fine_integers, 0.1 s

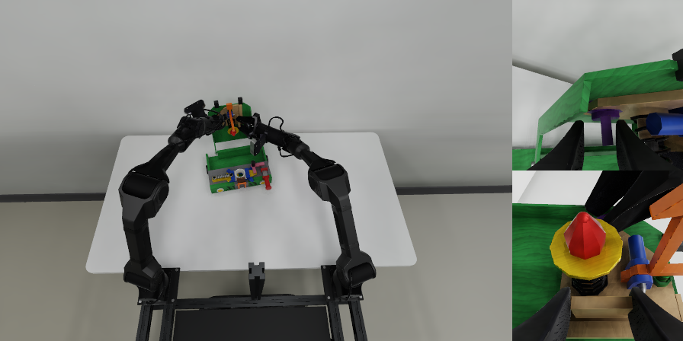R 549 38 190, 48 88 -3, 5 1 100, 40. L 539 128 196, 65 -21 -73, 18 -89 42, 20. Camera -126 -9 991, 50 -1 -87, -2 -100 1
54916,3825,18980,5422,19774,19436,3978,53930,12842,19587,25970,4572,9222,1971

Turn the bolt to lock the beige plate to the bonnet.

54787,3993,19091,5355,19756,19464,0,53829,12393,19651,25948,4600,9090,368
